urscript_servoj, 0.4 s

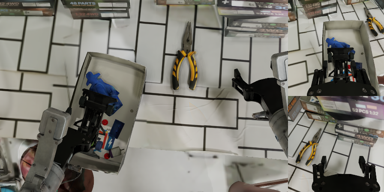R joints -7 20 -1 -124 27 62 -9, 461 -237 125, 79 11 -61, 13 -99 0, 69. L joints 16 15 8 -131 -5 60 -15, 400 129 108, 72 -36 -60, -41 -91 4, 49. Camera 271 10 1021, 18 -2 -98, -9 -100 0
servoj([-0.1262, 0.3550, -0.0198, -2.1690, 0.4792, 1.0860, -0.1646]) # right
rq_move(0) # right
servoj([0.2819, 0.2570, 0.1406, -2.2891, -0.0959, 1.0408, -0.2636]) # left
rq_move(77) # left

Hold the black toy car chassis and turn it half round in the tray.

servoj([0.2456, 0.2806, 0.1727, -2.2949, -0.1334, 1.1010, -0.2475]) # left
rq_move(81) # left
